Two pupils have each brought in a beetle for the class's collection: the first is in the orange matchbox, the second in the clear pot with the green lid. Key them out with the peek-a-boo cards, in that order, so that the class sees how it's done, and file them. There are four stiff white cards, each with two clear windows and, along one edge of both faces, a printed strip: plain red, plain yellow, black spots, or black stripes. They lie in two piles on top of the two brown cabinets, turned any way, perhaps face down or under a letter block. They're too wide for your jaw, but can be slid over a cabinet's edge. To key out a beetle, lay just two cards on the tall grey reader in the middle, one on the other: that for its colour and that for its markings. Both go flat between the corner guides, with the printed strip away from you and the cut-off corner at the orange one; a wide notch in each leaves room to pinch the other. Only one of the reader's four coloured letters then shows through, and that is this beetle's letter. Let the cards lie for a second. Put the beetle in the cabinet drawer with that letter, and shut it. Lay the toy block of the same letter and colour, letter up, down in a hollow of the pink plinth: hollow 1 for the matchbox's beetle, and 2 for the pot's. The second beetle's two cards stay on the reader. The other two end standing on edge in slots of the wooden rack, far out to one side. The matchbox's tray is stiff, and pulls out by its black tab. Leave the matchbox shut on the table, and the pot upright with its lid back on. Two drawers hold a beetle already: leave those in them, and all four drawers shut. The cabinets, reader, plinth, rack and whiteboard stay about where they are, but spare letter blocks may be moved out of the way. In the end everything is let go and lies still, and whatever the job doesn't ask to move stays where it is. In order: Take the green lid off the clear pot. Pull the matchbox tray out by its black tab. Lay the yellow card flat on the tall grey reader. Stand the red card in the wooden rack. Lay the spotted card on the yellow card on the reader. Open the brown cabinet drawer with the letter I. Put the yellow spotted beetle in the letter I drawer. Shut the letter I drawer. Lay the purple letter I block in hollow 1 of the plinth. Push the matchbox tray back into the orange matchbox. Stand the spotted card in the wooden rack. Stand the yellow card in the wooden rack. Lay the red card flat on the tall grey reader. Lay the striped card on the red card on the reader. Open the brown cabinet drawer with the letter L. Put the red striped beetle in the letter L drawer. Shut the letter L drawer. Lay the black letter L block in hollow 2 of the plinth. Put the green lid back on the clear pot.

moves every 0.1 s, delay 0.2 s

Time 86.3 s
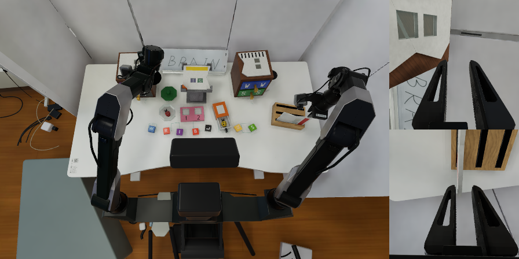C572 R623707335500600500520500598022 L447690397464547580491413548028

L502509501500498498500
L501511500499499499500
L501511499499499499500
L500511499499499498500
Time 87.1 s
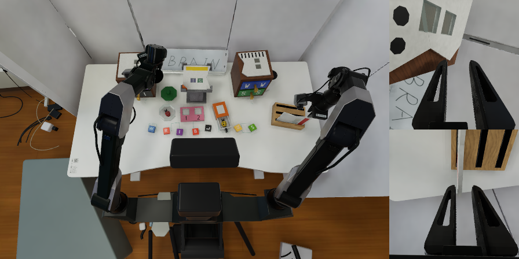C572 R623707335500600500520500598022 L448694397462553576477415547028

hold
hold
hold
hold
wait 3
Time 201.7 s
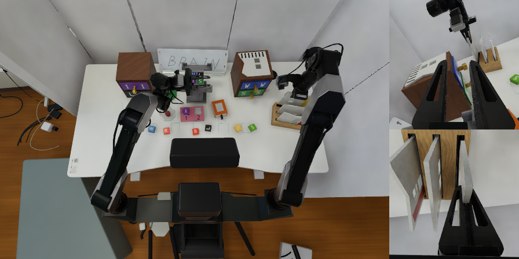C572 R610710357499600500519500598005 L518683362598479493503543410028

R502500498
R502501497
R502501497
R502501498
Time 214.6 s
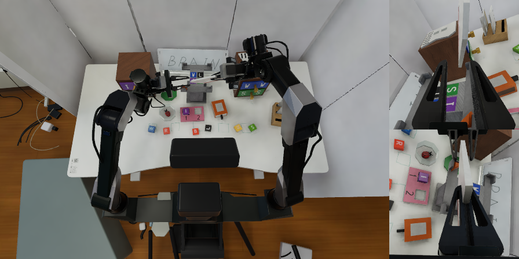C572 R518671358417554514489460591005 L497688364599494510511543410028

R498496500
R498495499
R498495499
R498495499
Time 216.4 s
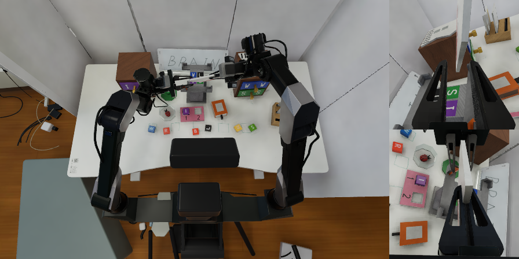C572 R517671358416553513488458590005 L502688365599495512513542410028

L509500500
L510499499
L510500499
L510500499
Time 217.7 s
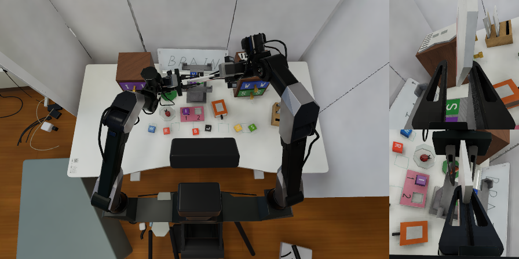C572 R517671358416553513488458590005 L507688366599495511512542410028

hold
L500500499501500499472
L500500499501500500472
L500502500499500500486
L500501501
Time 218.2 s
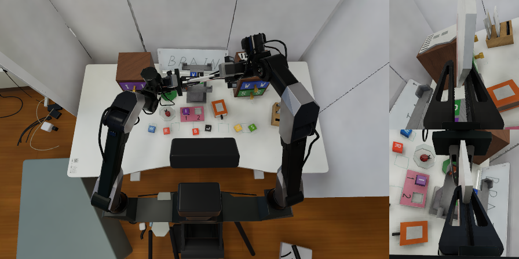C572 R517671358416553513488458590005 L508687366599494511512543411010

hold
hold
hold
hold
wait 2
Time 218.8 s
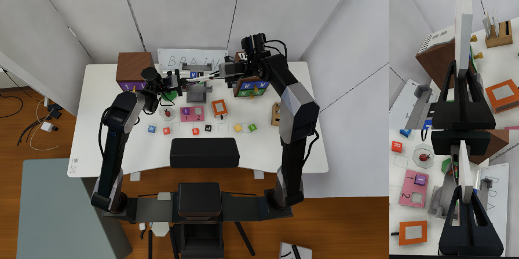C572 R517671358416553514488458590005 L508688366599494511512543410005

R500499499500500500524
R500500499500500500524
R501501501500501499516
R501503501 L500495498
R501504501 L500494499
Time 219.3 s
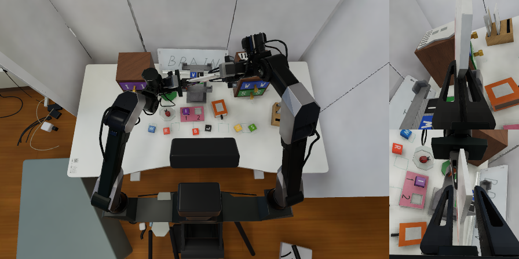C572 R517669358416552513488457590027 L508690366599495512513541410005

R501503501 L500494499
R500503501 L500496499
R511495500 L500497499
R521488499
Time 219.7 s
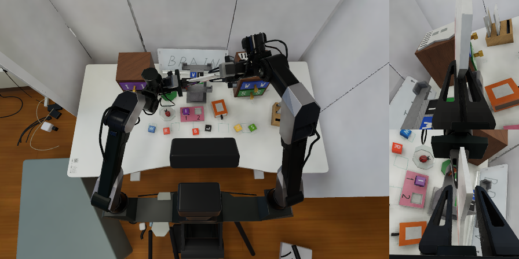C572 R517670358416552514488457590028 L508689366599495512513541410005

R530483499 L496500502503499501496
R535481500501502500500 L493501504506497502496
R529484499 L492501504506497502496
R517501510503505493500 L488502507510495502496
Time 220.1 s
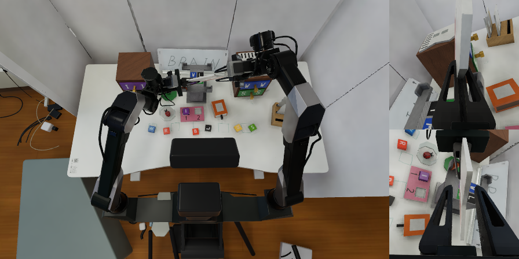C572 R524666357416553512487459590028 L507688366599495512513544411005

R510519521504509487500 L485503509515493504496
R504518516502506491500 L488503507510495503496
R503520516502506492500 L490502508509495503496
R506524522504509488500 L489502509514494504496
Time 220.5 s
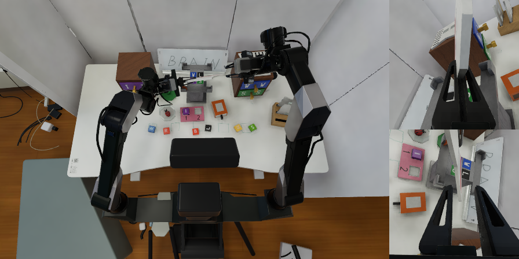C572 R532667361424561522491456589028 L504689368598496517516558420005

R504518515503506492500 L491502507509495503496
R503518515503507492500 L491503508509495503496
R508521522504511489500 L491503510515494505496
R508521524505512488500 L490504511516493506496
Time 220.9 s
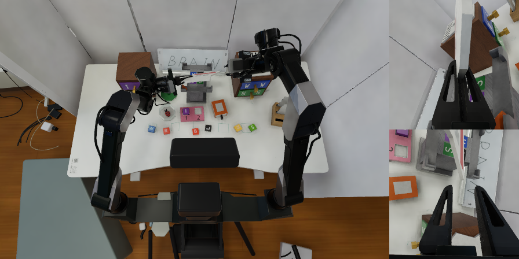C572 R534675369436569533494453588028 L500689371597497523518570431005

R510523524505512488500 L491504511515492506496
R510521522506513488500 L492504512515492506496
R511519522506513488500 L493505512516493507496
R510516520507513489500 L494505512516493508496
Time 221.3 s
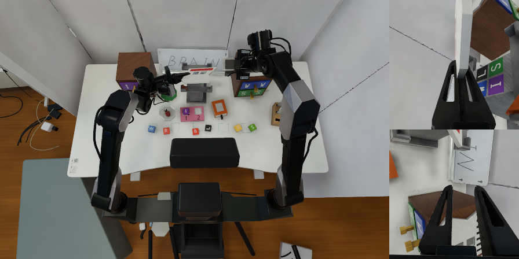C572 R539683379457576549501446584028 L498690375595498531518585451005

R511515520507514490500 L495505512515493507496
R511513516507514490500 L497504512515493507496
R512511516507513491500 L497505512515493508496
R511509513507513492500 L498505511515494509496
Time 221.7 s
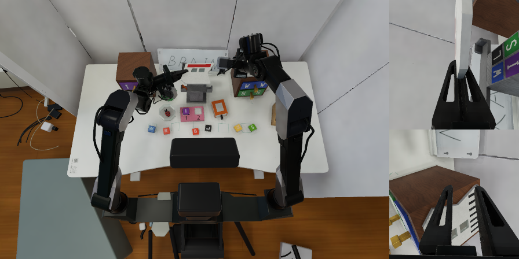C572 R544688387481574564509436577028 L496691379592499540512596473005

R513508513508515491500 L499505511515494509496
R511507510508514491500 L499510509511495506496
R511506508508513493500 L500516506507497504496
R506505504505508496500 L501515503503498503496
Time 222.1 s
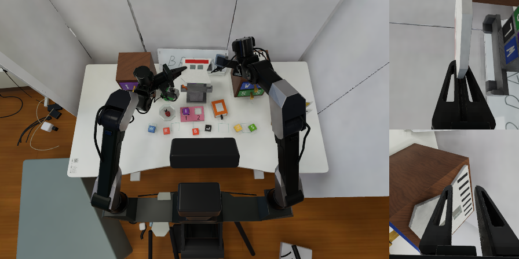C572 R550690393506567574515426566028 L494692384587500548503600495005

R507503503505508496500 L502509501
R509501503507511495500 L502503500
R506502502505508496500
R501507501502504498500
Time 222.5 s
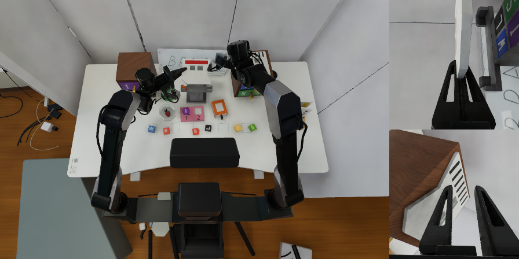C572 R554690395522558578519419555028 L494696385586500550500600499005

R501508501
R501510500501502499500
R502510500
R501510500501502499500
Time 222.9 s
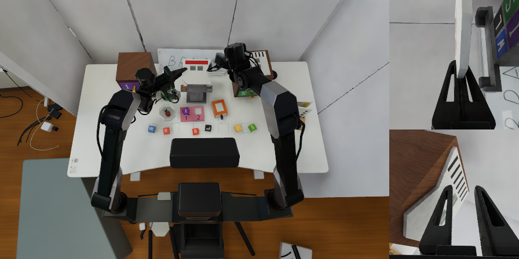C572 R556692396529554579520416551028 L494696385586501551500600499005

R501506500
R500504499
hold
hold
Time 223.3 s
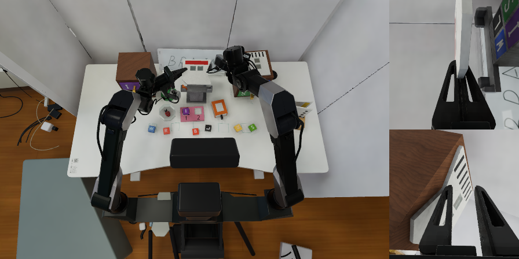C572 R556695396531553579520415549028 L494697385586501551499600499005

hold
hold
R499504500 L499513501500501500496
R498510500499499499500 L499526501
R498509500 L499525501
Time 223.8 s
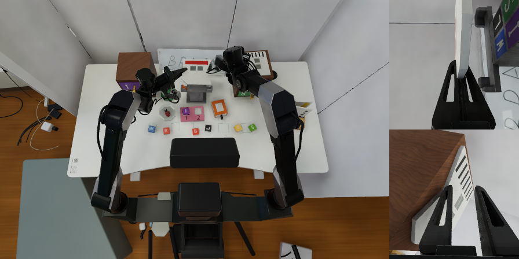C572 R556695396531553579520415549028 L494696385586500551500600500005

R505506501 L499524500
R512502502500500500500 L499517500
R517500501 L499515500
R521499501 L499517500
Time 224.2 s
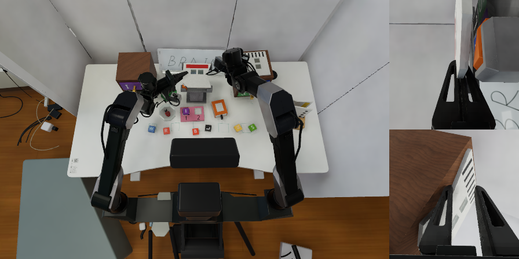C572 R556698395531553579519415550028 L495704385586500550500600500005

R521499501 L499513500
R518499501 L499508500
R516499501 L499502500
R511499501
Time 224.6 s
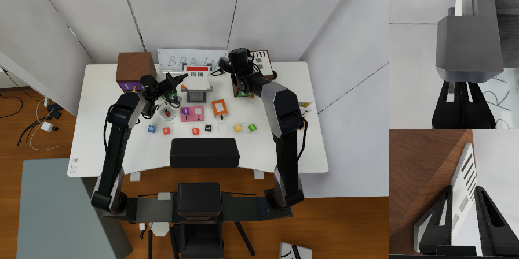C572 R561698396530553579520415550028 L495709385586500550500600500005

R510500500
R511500500
R513500501
R513500501
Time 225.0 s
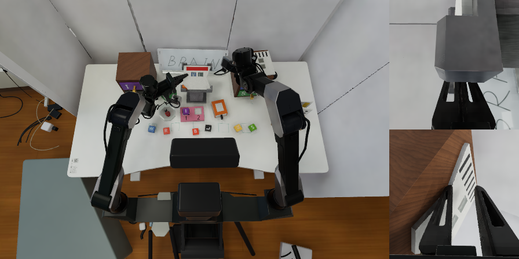C572 R563698396530553579520415549028 L495709385586500550500600500005

R511500500
R509501500
R507501500
R505501500
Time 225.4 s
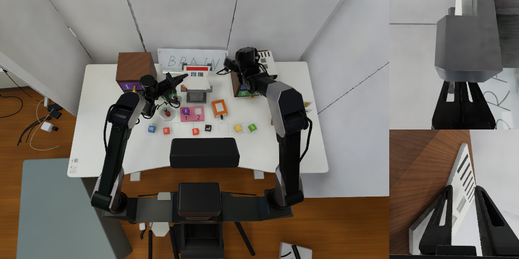C572 R566697397530553579520415549028 L495709385587500550500600500005

R505501500
R505501500
R505501500
R504501500
R502501500
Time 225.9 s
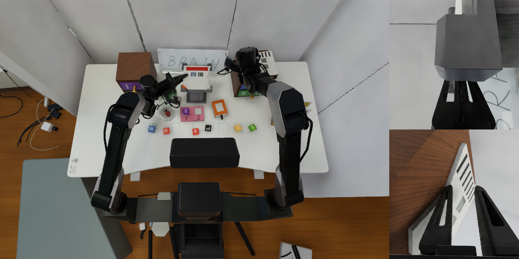C572 R567697397530553580520415549028 L495709385587500550500600500005

hold
hold
L500500500500501500516
L500500500500501500516
L499499501500499499511
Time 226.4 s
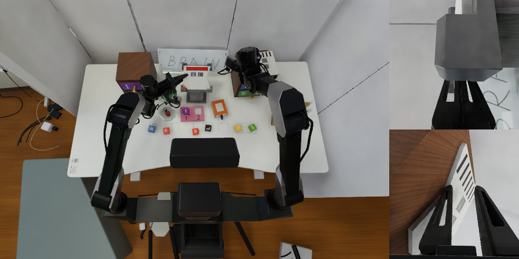C572 R567697397530553579520415549028 L495709385587500550500600500007

hold
hold
hold
hold
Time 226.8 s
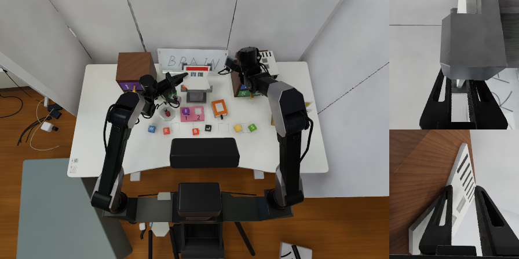C572 R567697397530553579520415549028 L495708385587499549500600501020

R498492499 L493501496
R495485499 L486500492
R495482499501492500500 L480500490
R496482499502483501500 L480497491500499501500
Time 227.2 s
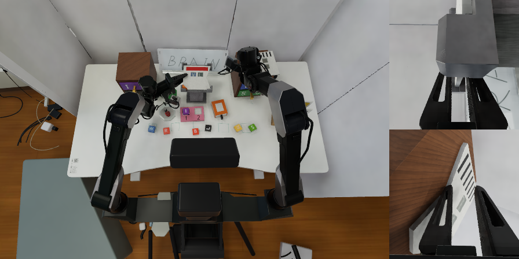C572 R568697396531554578519416550028 L493709384587500550500600500020

R501485498503481502500 L485482496495497499500
R504485499504482502500 L490467500491496497500
R503487500505482502500 L491463501489494496500
R504488502505482502500 L489468501488492495500
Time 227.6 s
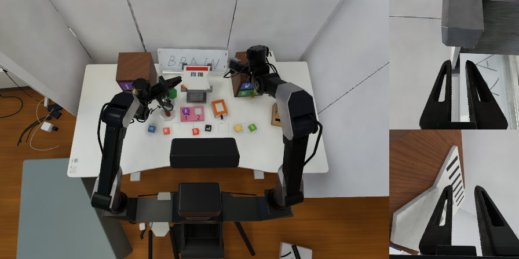C572 R567692396513553584507415553028 L487708381586503551501600493020

R509492503505482503500 L488477500486492494500
R511493505505482504500 L488481498486492494500
R517495506505483505500 L487483497486492495500
R519495508506483506500 L487482496486492494500
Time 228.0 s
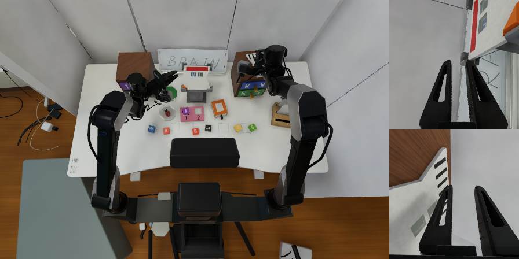C572 R569689397488548587496412548028 L483699382580508559510596473020

R527498508506484506500 L486481495486491494500
R531501508505483507500 L486482493486491494500
R535503504505484507500 L485483492487491494500
R536505502505484507500 L485484491488490494500
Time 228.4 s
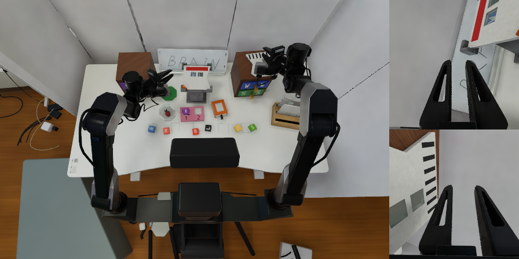C572 R578686399461539583492408539028 L478695380573517566522585453020

R533509498506484507500 L484485490487489494500
R532511496507484506500 L485486488487490493500
R526517492507484504500 L484485487488490493500
R522519491508484504500 L483487486488489494500
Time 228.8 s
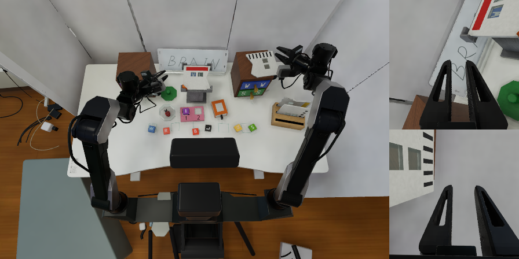C572 R591686398438527574493405529028 L472692377565525572538571441020

R513525491509483503500 L483488484489489494500
R507532492510484502500 L483489483489489493500
R490534498507486501500 L482491482489488493500
R477534503506488500500 L482491481489488494500
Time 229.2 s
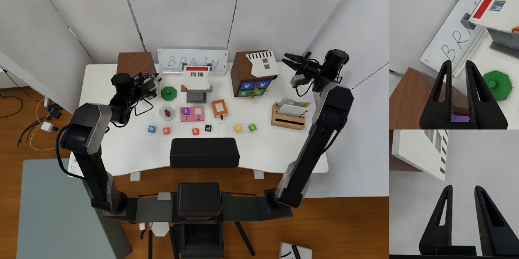C572 R599692394421515560492401514028 L466690371556534575554554436020

R474520508503493501500 L482491479489488494500
R472510511500496501500 L482491479490487493500
R483502507 L481492477491487493500
R492499502 L481494476490487494500
